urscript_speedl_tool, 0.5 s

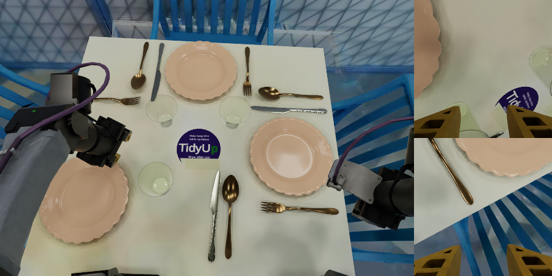R 316 537 92, 6 98 16, 48 -17 86, 34. L -205 579 220, 15 96 24, 45 -28 85, 34. Camera 698, 0 92 38, 100 0 0

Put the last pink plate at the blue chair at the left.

speedl(in_tool([0.000, 0.000, 0.000, 0.00, 0.00, 0.00]), a=5) # right
rq_move(163) # right
speedl(in_tool([-0.014, -0.270, -0.074, -0.39, 0.01, 0.09]), a=5) # left
rq_move(160) # left
